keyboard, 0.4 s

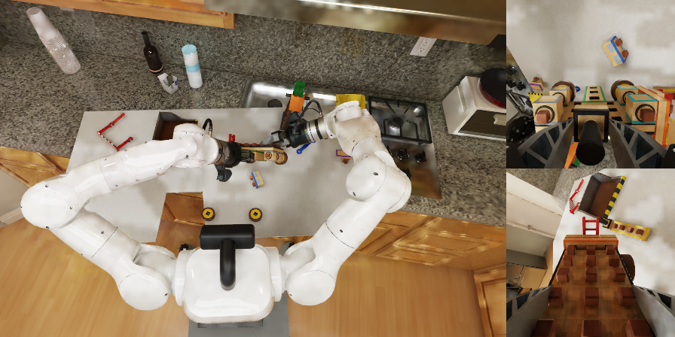R 74 858 567, -86 51 2, 47 79 40, 78. L -5 816 498, 47 79 40, -88 38 28, 31. Camera 1085, 2 88 48, 100 -2 0

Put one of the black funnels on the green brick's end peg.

R> x41 L> d2 f5 w8 x31
